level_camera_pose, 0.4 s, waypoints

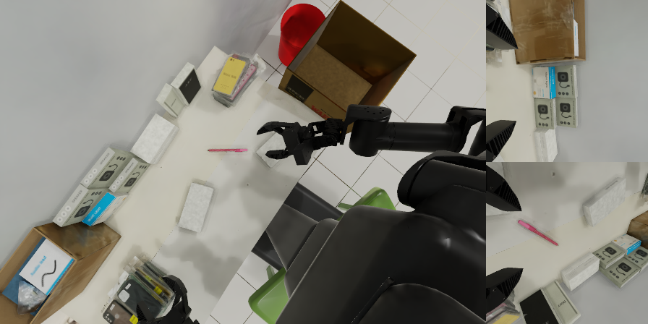R 76 731 121, -80 59 -5, -41 -49 77, 79. L -267 658 -316, -70 25 66, 69 2 72, 94. Camera 857, 2 100 8, 100 -2 0
R519683280420559495459451577079 L433665171430525566569502572094

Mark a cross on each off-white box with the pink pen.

R513683280424563484440442555072 L433665170429525566569502572094
